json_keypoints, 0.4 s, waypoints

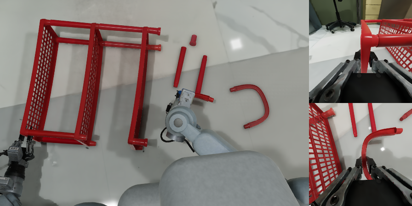R 375 -47 106, 35 -8 -93, -43 -90 -8, 15. L 355 517 133, 95 -20 -24, -20 -98 1, 18. Camera 69 80 1432, 25 -3 -97, -11 -99 0
{"right": {"points": [332.8, -37.5, 218.2, 382.2, -31.5, 107.7, 367.4, -62.6, 104.8]}, "left": {"points": [241.2, 540.5, 161.9, 351.3, 498.2, 132.9, 359.0, 535.5, 132.6]}}

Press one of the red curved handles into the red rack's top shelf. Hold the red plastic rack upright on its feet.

{"right": {"points": [339.4, -20.2, 367.3, 391.0, 20.3, 266.4, 386.2, 2.5, 258.7]}, "left": {"points": [241.5, 530.6, 195.8, 353.2, 498.7, 164.0, 357.2, 518.3, 164.9]}}
